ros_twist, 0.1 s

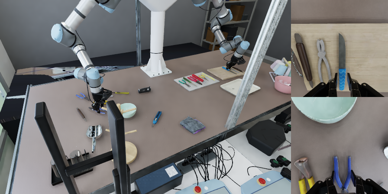R 438 -728 20, 0 0 -100, 69 -72 0, 50. L 375 690 43, -34 3 -94, -8 -100 0, 31. Camera 1445 -870 789, -74 38 -56, 45 89 0

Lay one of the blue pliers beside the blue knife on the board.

right_twist: {linear: {x: -0.003, y: 0.032, z: 0.110}, angular: {x: 0.00, y: 0.00, z: 0.00}}
right_gripper: {position: 0.009}
left_twist: {linear: {x: -0.001, y: -0.024, z: 0.069}, angular: {x: 0.00, y: 0.00, z: 0.00}}
left_gripper: {position: 0.046}
